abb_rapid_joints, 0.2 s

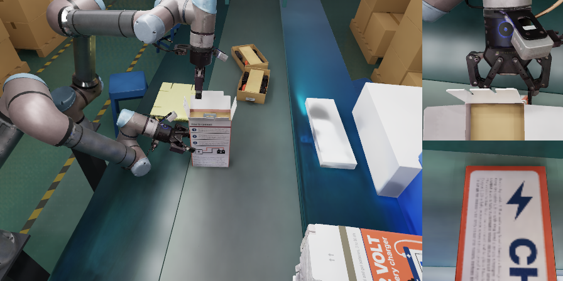R joints 131 -41 95 -203 -122 18, 607 210 111, 90 8 -42, -9 100 0, 69. L joints 76 -70 63 -82 -102 -20, 631 227 363, -5 -19 -98, -11 98 -19, 55. Camera 789 -594 961, -10 70 -71, 99 14 0
T_ROB_R: MoveAbsJ [130.7,-41.4,95.1,-203.2,-121.9,18.0], vmax, fine, tool0;
T_ROB_R: g_MoveTo 69.1;
T_ROB_L: MoveAbsJ [75.9,-70.3,63.0,-82.2,-101.6,-19.8], vmax, fine, tool0;
T_ROB_L: g_MoveTo 54.5;

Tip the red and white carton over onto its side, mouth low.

T_ROB_R: g_MoveTo 28.7;
T_ROB_L: MoveAbsJ [79.6,-70.9,65.3,-86.6,-105.2,-16.6], vmax, fine, tool0;
T_ROB_L: g_MoveTo 55.2;
